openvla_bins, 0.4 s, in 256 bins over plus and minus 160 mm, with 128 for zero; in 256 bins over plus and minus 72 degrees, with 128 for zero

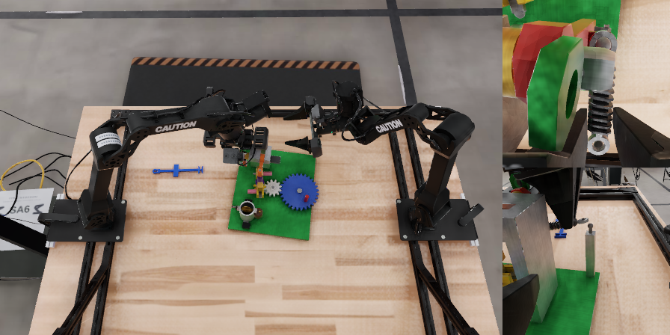R 111 -109 1072, -97 13 22, -3 -90 43, 79. L -29 -69 1069, 18 22 96, -98 -6 20, 13. Camera 1042, -1 -42 -91

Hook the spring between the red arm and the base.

128 128 128 128 128 128 255 129 122 129 126 128 128 0
